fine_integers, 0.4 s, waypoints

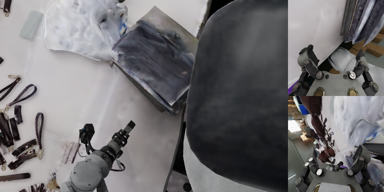R 490 -394 269, 67 35 -66, -59 -30 -75, 120. L 290 42 134, -24 -63 -74, -26 -69 67, 120. Camera 217 62 944, 6 -21 -98, -96 -27 0
49029,-39386,26854,-20125,12285,-5520,12033,28973,4237,13399,23689,-4324,-1638,12011

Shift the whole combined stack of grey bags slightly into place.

44383,-43259,28618,-20049,12244,-5611,12028,28957,4207,13393,23675,-4334,-1643,12055
